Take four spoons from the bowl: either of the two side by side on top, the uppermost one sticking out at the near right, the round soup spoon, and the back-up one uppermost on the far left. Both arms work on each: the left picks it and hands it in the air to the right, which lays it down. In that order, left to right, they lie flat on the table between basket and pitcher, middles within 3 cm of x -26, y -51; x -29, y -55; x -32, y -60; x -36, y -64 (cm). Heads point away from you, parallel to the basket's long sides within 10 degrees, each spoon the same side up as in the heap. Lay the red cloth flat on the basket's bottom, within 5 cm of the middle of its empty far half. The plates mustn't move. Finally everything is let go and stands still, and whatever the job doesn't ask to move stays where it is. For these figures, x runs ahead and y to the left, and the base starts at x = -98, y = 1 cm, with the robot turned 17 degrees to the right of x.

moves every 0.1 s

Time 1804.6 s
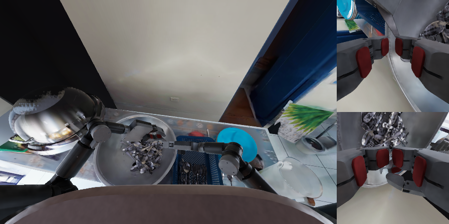C551 R489681321428562531431430481005e590628235 L488680338565571526431570481021e403621255 E500550

R500500500500500500506
hold
R500500500500500500506
R500500500500500500505
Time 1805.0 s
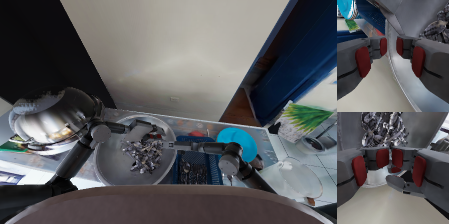C551 R489681321428562531431430481004e590628235 L488680338565571526431570481025e403621255 E500550

R500500500500500500507
R500500500500500500505
R500500500500500500506
R500500500500500500505
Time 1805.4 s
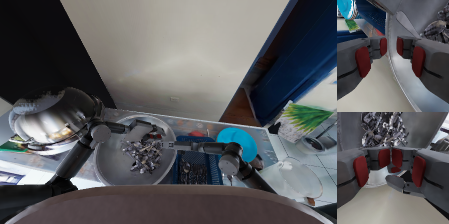C551 R489681321428562531431430481005e590628235 L488680338565571526431570481025e403621255 E500550

hold
R500500500500500500505
R500500500500500500505 L500500500500500500506
R500500500500500500506
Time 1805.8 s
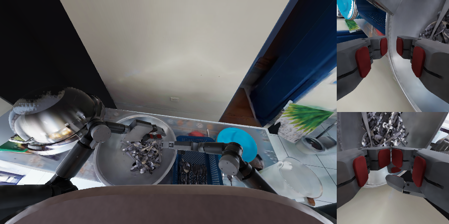C551 R489681321428562531431430481004e590628235 L488680338565571526431570481023e403621255 E500550

R500500500500500500506
R500501500500500500505
hold
R500500500500500500505
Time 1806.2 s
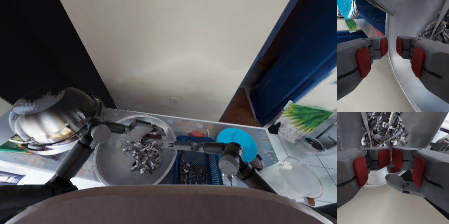C551 R489680321428562531432430481004e590628235 L488680338565571526431570481023e403621255 E500550

R500500500500500500506
R500500500500500500506
R500500500500500500506
R500500500500500500505
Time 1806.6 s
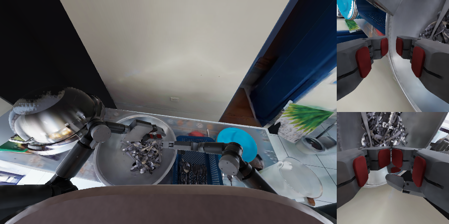C551 R489680321428562531432430481005e590628235 L488680338565571526431570481022e403621255 E500550

hold
R500500500500500500506 L500500500500500500505
R500500500500500500507
R500500500500500500505
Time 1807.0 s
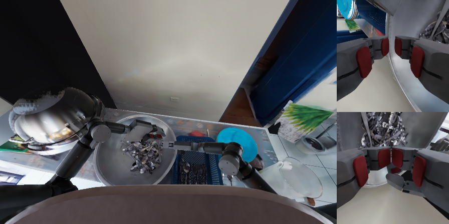C551 R489680321428562531432430481004e590628235 L488680338565571526431570481021e403621255 E500550

R500500500500500500506
R500500500500500500506
R500500500500500500506
hold
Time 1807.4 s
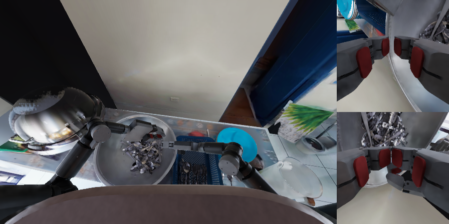C551 R489681321428562531432430481006e590628235 L488680338565571526431570481023e403621255 E500550

L500501500500500500506
R500500500500500500505 L500500500500500500505
R500500500500500500505
R500500500500500500505
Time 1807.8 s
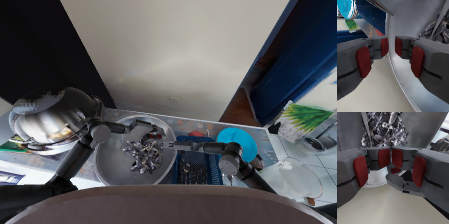C551 R489681321428562531432430481004e590628235 L488680338565571526431570481022e403621255 E500550

R500500500500500500506 L500500500500500500508
R500500500500500500506
R500500500500500500505
R500500500500500500505 L500500500500500500508
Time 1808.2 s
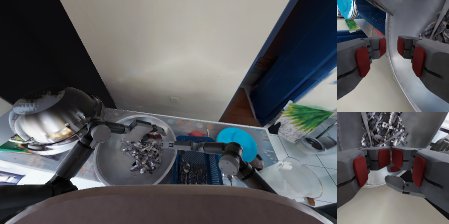C551 R489681321428562531432430481004e590628235 L488680338565571526431570481031e403621255 E500550

R500501500500500500506
R499500500500500500506
R500500500500500500506 L500500500500500500505
R500500500500500500506
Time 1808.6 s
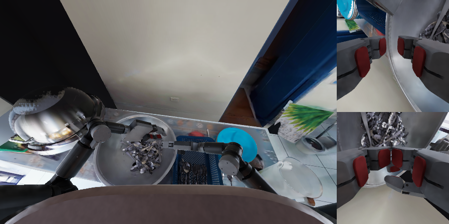C551 R489680321428562531432430481004e590628235 L488680338565571526431570481032e403621255 E500550

hold
hold
L500500500500500500507
hold
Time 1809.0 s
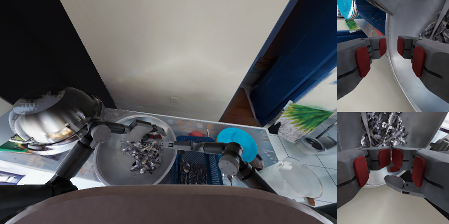C551 R489680321428562531432430481005e590628235 L488680338565571526431570481031e403621255 E500550

hold
L500501500500500500505
L500501500500500500505
hold
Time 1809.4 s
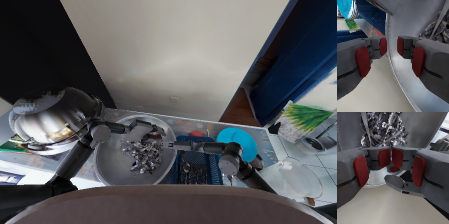C551 R489680321428562531432430481005e590628235 L488680338565571526431570481025e403621255 E500550

hold
L500500500500500500506
hold
hold
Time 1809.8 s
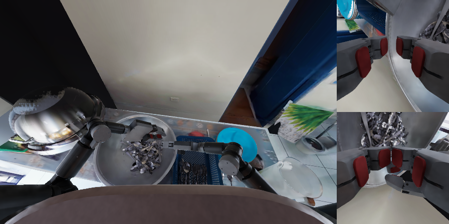C551 R489680321428562531432430481005e590628235 L488680338565571526431570481024e403621255 E500550

hold
L500500500500500500507
hold
hold
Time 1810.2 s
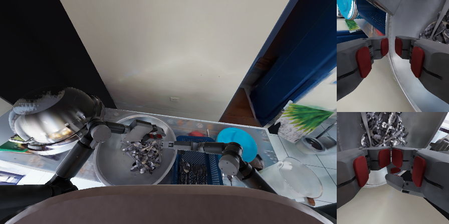C551 R489680321428562531432430481005e590628235 L488680338565571526431570481022e403621255 E500550

L500500500500500500506
hold
hold
hold
